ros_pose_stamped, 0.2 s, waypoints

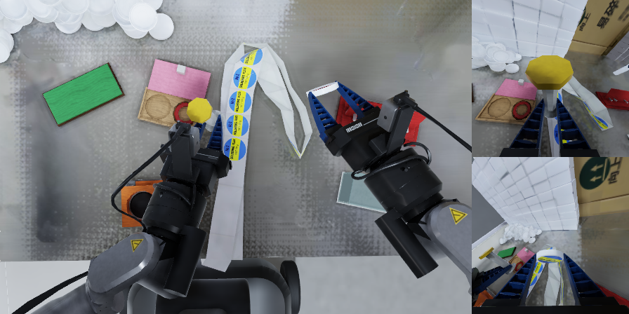R 459 -208 176, 80 49 -34, 40 -86 -31, 52. L 423 -14 107, 87 -29 -40, -21 -95 25, 20. Camera 315 -28 839, 6 -4 -100, -1 -100 4
right_pose: {position: {x: 0.4586, y: -0.2080, z: 0.1760}, orientation: {x: -0.815, y: -0.086, z: -0.517, w: 0.248}}
right_gripper: {position: 0.0525}
left_pose: {position: {x: 0.4229, y: -0.0143, z: 0.1073}, orientation: {x: 0.835, y: -0.021, z: 0.525, w: 0.163}}
left_gripper: {position: 0.0199}

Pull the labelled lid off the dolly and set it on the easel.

right_pose: {position: {x: 0.4404, y: -0.3217, z: 0.1242}, orientation: {x: -0.891, y: 0.050, z: -0.450, w: 0.048}}
right_gripper: {position: 0.0123}
left_pose: {position: {x: 0.4041, y: -0.0152, z: 0.0726}, orientation: {x: 0.840, y: -0.055, z: 0.538, w: 0.042}}
left_gripper: {position: 0.0000}
